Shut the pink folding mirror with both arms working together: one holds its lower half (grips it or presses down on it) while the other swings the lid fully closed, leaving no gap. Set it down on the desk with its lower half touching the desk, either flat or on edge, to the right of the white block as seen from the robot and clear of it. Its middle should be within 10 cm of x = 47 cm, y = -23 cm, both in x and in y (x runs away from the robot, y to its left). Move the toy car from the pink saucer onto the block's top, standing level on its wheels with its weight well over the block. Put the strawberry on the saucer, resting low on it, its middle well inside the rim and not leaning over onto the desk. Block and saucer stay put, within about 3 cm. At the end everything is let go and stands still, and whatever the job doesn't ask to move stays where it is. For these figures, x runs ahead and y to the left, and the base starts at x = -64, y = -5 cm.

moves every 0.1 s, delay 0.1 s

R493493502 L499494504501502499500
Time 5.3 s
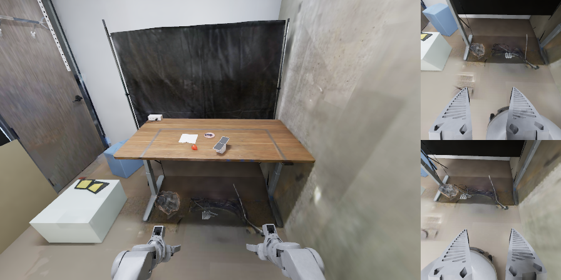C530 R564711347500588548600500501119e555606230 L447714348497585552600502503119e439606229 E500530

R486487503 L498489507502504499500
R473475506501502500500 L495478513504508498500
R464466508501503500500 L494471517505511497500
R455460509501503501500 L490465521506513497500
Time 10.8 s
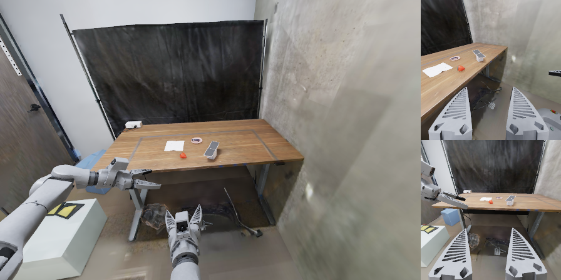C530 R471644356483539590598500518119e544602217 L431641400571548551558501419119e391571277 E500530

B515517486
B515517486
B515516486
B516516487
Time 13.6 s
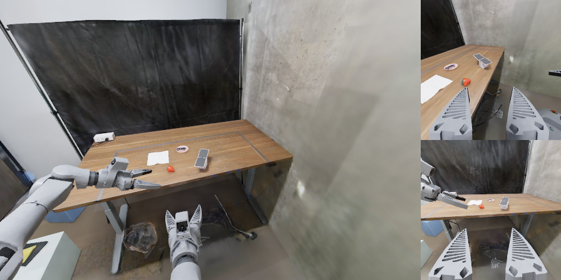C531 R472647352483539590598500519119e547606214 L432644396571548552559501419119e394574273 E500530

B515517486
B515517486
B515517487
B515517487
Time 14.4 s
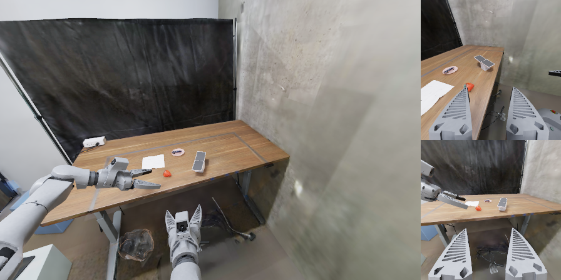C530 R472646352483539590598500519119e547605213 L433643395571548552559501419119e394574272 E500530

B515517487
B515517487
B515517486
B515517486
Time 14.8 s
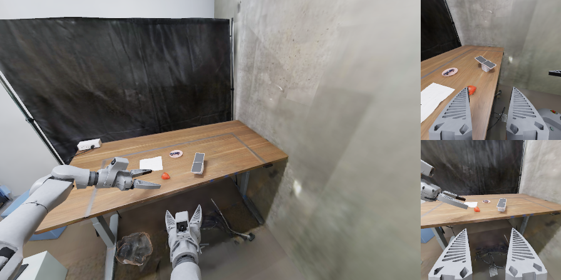C531 R473642356482539590598500519119e548601219 L433639400571548552559501419119e395570277 E500530

B515517487
B515517487
B515517487
B515516487
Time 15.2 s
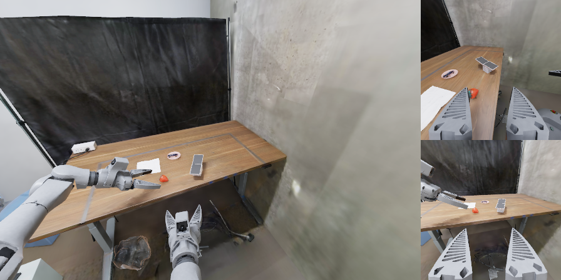C531 R472647352483539590598500519119e547606214 L432644396571548552559501419119e394575273 E500530

B515516486
B515517487
B515517487
B515517487
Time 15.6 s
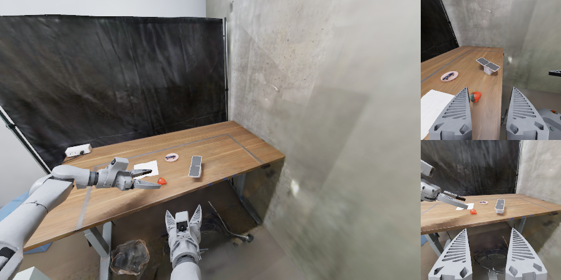C531 R475647355482539590598500519119e550606217 L435644398570548552559501419119e397575275 E500530

B515517486
B515517486
B515517486
B514517487
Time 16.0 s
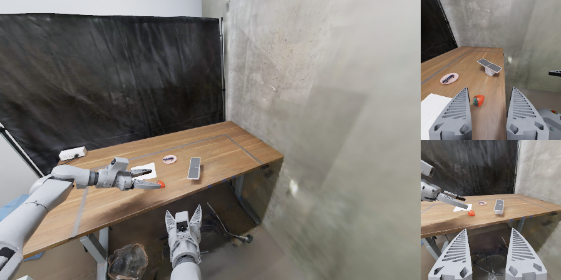C532 R469648352484539590598500517119e541607212 L430645395571548551558501418119e389575273 E500530

B514517487
B514517487
B515517487
B515517486
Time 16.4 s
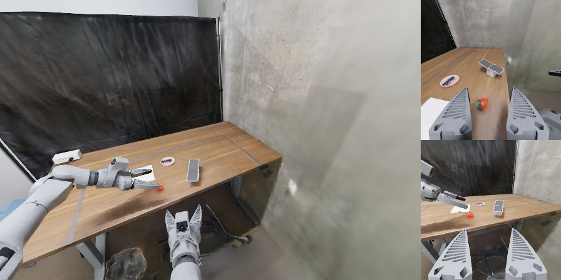C530 R472644354482539590598500520119e548603217 L432641397570548552559501420119e394572274 E500530

B515517486
B515517487
B515517487
B515517487
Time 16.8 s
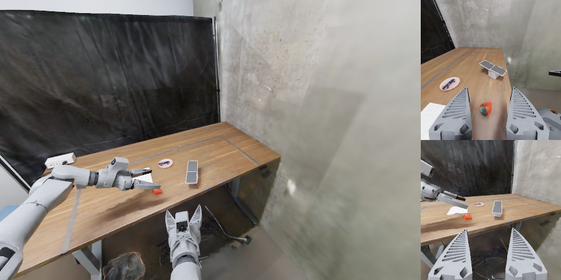C531 R471643351482539590598500519119e546602213 L431640394571548552559501419119e393571271 E500530

B514517487
B514517486
B514517486
B514517486
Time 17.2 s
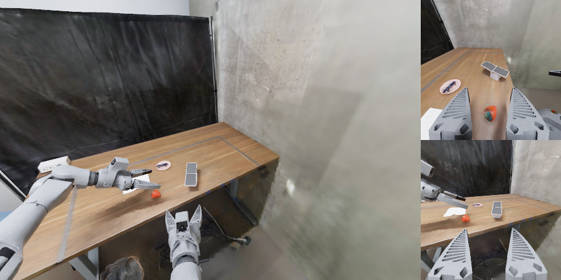C530 R468647352483539590598500519119e543606214 L428644395571548552559501419119e389574273 E500530

B515517487
B515517487
B515517487
B515517487
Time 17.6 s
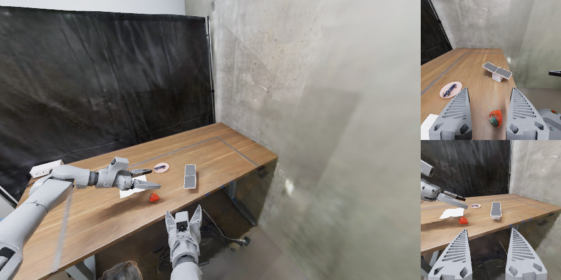C530 R471644355481539590598500521119e548602218 L431641397570548553560501420119e394571274 E500530

B515517487
B514518487
B514518487
B514518486
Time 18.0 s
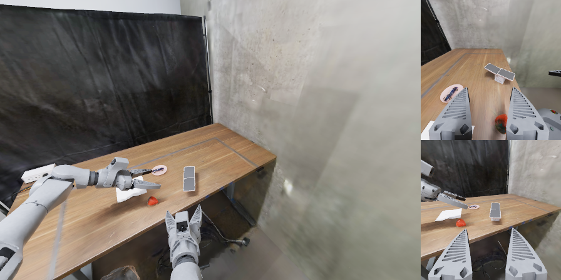C531 R468643357482539590598500519119e543601219 L428640400571548552559501419119e390570277 E500530

B514517486
B515517486
B515517487
B515517487
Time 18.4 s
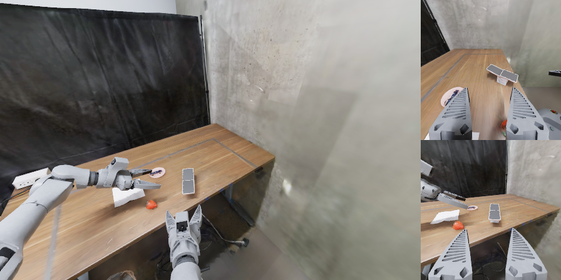C530 R476645353483539590598500519119e551604215 L436642397571548552559501419119e398573274 E500530

B515517487
B514517487
B514517486
B514517487
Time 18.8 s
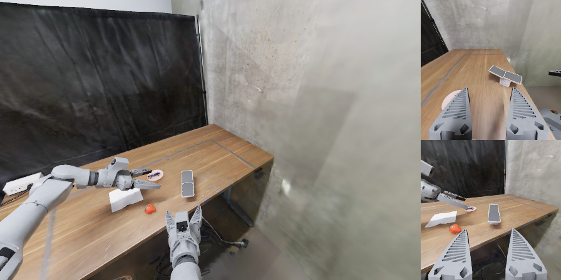C531 R472647356484539591598500517119e545606216 L433644400572548551557501418119e393575278 E500530

B514517487
B514517486
B514517486
B514517486
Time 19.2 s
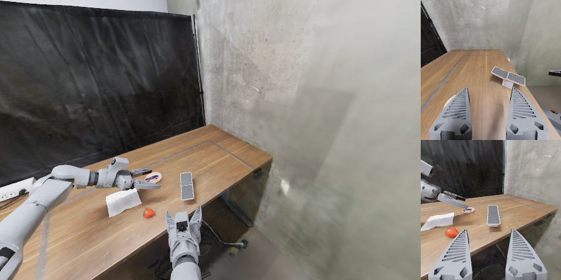C531 R472646354483539590598500518119e546605216 L433643398571548551558501419119e393574276 E500530

B514517487
B515518487
B511514491
B508510494
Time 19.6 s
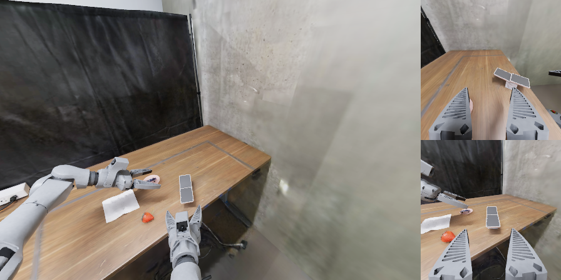C531 R473646351482539590598500520119e549604214 L433643394570548553560501420119e396573270 E500530

B505507497
hold
hold
hold
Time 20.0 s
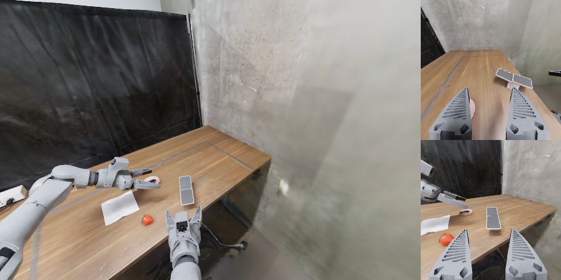C530 R471646352483539590598500519119e546605214 L431643395571548552559501419119e393573273 E500530

hold
hold
R502505502502499501467 L506507501500500500460
R503511505505499502467 L513514502500500500460
R507521509510499502485 L525526505500500500460
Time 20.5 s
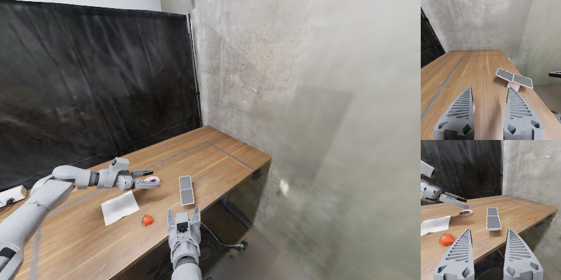C530 R471647352482537591598500520091e547605215 L433644396571548552559501419087e394574273 E500530

R509528512513499503505 L533535506500500500460
R509526515511499502500 L535535506500500500460
R506520518509499501500 L533532506501500500460e514508512
R502510518505500501500 L525524505501500500474e511504511
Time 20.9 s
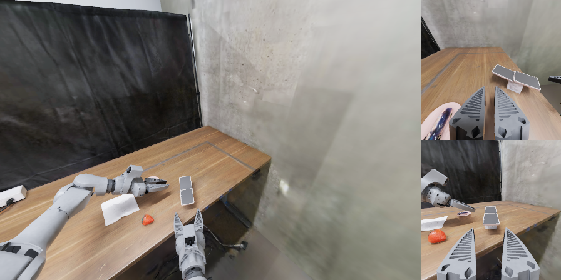C530 R474657356479523595598501521084e549607220 L445657398571548552559501419017e399579276 E500530

R499504516 L516514506501499499493
R498500510 L509505505
R500500504 L505502501
hold
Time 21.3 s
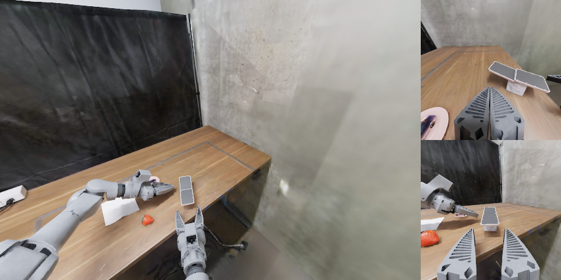C530 R474659361479520596598500521084e547608226 L450662399571547553560501420000e402580279 E500530

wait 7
R499500505 L507501501
R498500510 L515501503
R497500514 L521502503
R497500514 L523503502
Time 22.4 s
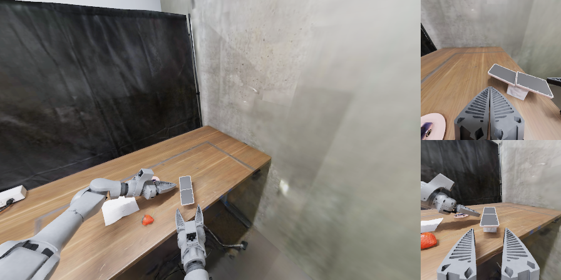C530 R473659363479520596598501521084e546608228 L454661401570547554560502420000e403581279 E500530

R497500514 L522503502
R498500513 L520503502
R499499508 L512503500
R499499504 L504503499
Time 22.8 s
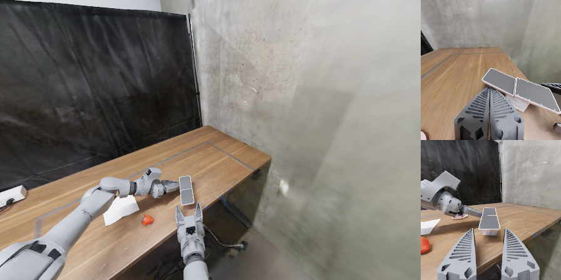C530 R472659368479520596598501521084e544608231 L462662402571547553560501420000e405583279 E500530

L500503498
L500502498
L500502499
L499502499
L499502499
